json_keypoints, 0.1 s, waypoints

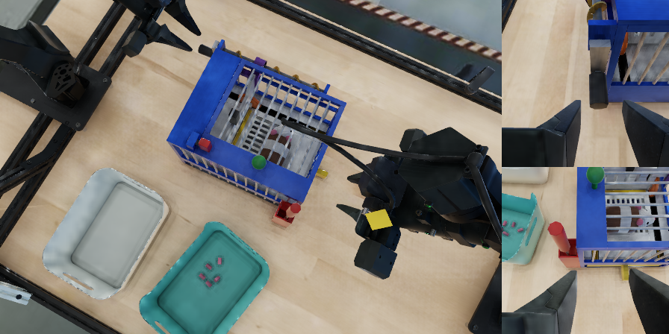R 11 -88 226, -2 58 -82, 100 4 0, 35. L 166 264 121, 2 -76 -64, -100 -3 0, 30. Camera -119 -3 732, 20 10 -97, 45 -89 0
{"right": {"points": [13.4, -157.0, 323.5, -16.1, -88.7, 225.5, 38.7, -86.6, 225.7]}, "left": {"points": [163.7, 355.9, 197.9, 141.5, 263.4, 120.6, 191.2, 264.9, 120.6]}}

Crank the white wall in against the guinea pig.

{"right": {"points": [13.4, -156.7, 323.0, -17.1, -88.4, 225.1, 38.8, -86.5, 224.9]}, "left": {"points": [163.4, 340.2, 186.0, 141.3, 247.6, 108.8, 191.5, 249.0, 109.1]}}
